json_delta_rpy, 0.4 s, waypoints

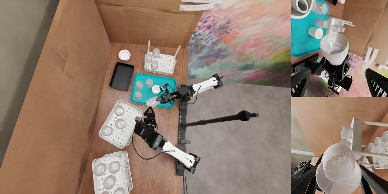R 260 -134 320, 92 38 8, 11 -8 -99, 60. L 292 -35 371, 0 -90 -43, 22 -42 88, 90. Camera 314 125 1310, 3 -27 -96, -99 -11 0

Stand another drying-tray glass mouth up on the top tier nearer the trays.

{"right": {"position": {"x": -4.5, "y": -2.0, "z": 13.7}, "rotation": {"roll": 0.9, "pitch": -2.5, "yaw": -0.5}, "grip": 0.46}, "left": {"position": {"x": -2.7, "y": -2.2, "z": -1.4}, "rotation": {"roll": 0.3, "pitch": 0.7, "yaw": 0.0}}}
